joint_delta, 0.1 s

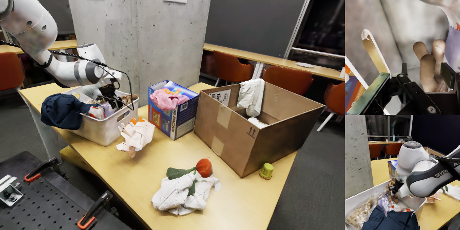R joints 28 54 -10 -86 -6 154 36, 729 242 125, 30 -7 -95, 13 99 -3, 56. Camera 172 -432 606, 74 44 -51, 54 -84 7

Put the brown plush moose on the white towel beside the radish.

R480544517552509504486501
